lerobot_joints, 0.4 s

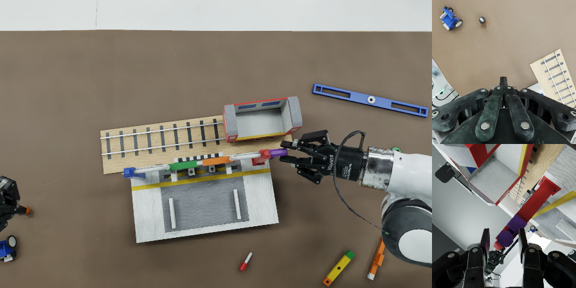R joints 102 -74 -93 -140 -22 164 72, 544 -159 170, 23 90 -37, -75 -7 -65, 36. L joints -22 -28 15 -130 6 104 -75, 416 403 259, 0 0 -100, 93 -38 0, 0. Camera 454 15 873, 15 -1 -99, 0 -100 1
{"right_j1.pos": 102.3, "right_j2.pos": -73.8, "right_j3.pos": -93.0, "right_j4.pos": -139.8, "right_j5.pos": -22.1, "right_j6.pos": 164.2, "right_j7.pos": 72.5, "right_grip.pos": 41, "left_j1.pos": -22.4, "left_j2.pos": -27.5, "left_j3.pos": 14.7, "left_j4.pos": -130.1, "left_j5.pos": 6.4, "left_j6.pos": 104.0, "left_j7.pos": -75.3, "left_grip.pos": 0}

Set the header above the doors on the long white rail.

{"right_j1.pos": 93.6, "right_j2.pos": -70.9, "right_j3.pos": -89.3, "right_j4.pos": -135.4, "right_j5.pos": -18.1, "right_j6.pos": 150.3, "right_j7.pos": 75.2, "right_grip.pos": 44, "left_j1.pos": -22.4, "left_j2.pos": -27.4, "left_j3.pos": 14.7, "left_j4.pos": -130.1, "left_j5.pos": 6.4, "left_j6.pos": 104.0, "left_j7.pos": -75.3, "left_grip.pos": 0}
